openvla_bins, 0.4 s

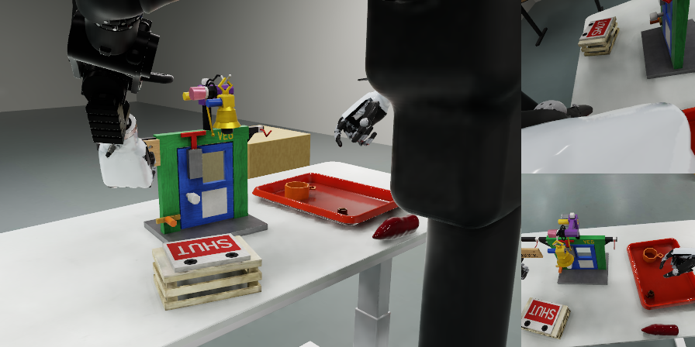R 198 -71 1094, -55 66 -50, -59 12 80, 36, tips -29 103 192, -36 167 215, -42 112 160, -63 117 152, -84 123 145. L -260 -32 868, -39 -23 89, 0 97 25, 49, tips 22 111 189, 23 194 197, 32 129 148, 54 134 141, 75 138 136. Camera 391, 0 -97 -25

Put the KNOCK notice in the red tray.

60 158 97 57 149 108 177 128 123 128 130 137 127 128 128 128 128 128 128 128 128 128 162 141 124 126 155 155 0 128 128 128 128 128 128 128 128 128 128 128 128 128 128 128
